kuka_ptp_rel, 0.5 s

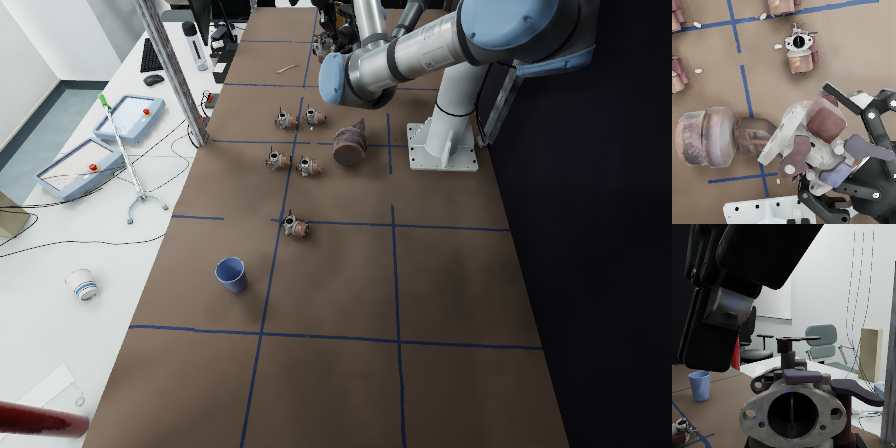R joints 26 -75 102 -1 69 20, 481 -122 320, 69 71 -14, 71 -70 1, 66. L joints -41 -176 -75 -43 -131 -43, 428 -104 399, -31 4 -95, -15 -99 1, 7. Camera 364 1093 1017, 3 -56 -83, -100 -4 -1

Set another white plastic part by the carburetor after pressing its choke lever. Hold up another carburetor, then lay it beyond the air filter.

R: PTP_REL {A1 -0.81, A2 2.13, A3 -1.42, A4 2.24, A5 -1.75, A6 -1.37}
R: GRIP(25.7)
L: PTP_REL {A1 -0.98, A2 -1.89, A3 3.22, A4 -0.91, A5 -1.10, A6 -1.78}
L: GRIP(0.0)
